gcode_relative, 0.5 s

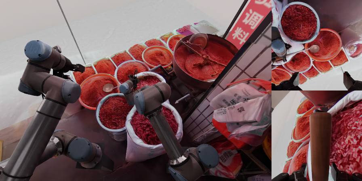R 705 81 715, 75 -24 -61, -65 -42 -63, 51. L 378 403 1221, 46 2 -89, 0 100 2, 87. Camera -133 33 1841, 54 3 -84, 4 -100 0

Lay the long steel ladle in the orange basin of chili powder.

T1 G91 G1 X-17.9 Y6.1 Z23.1 A0.1 B-0.1 C0.1 S65.5
